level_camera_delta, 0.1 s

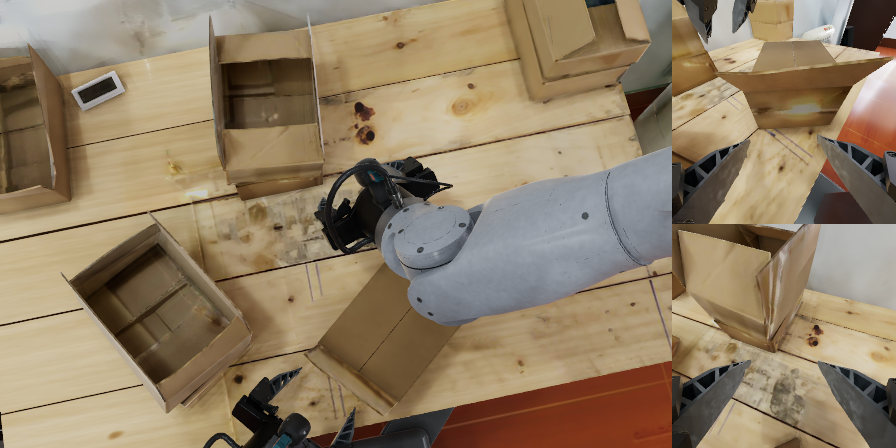R 23 977 290, -32 76 56, 86 -1 51, 78. L -17 1040 40, 47 61 64, 81 0 -59, 78. Camera 1071, 0 97 24, 100 0 0

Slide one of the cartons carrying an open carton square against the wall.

R467511479498508501501 L500500500500500500500
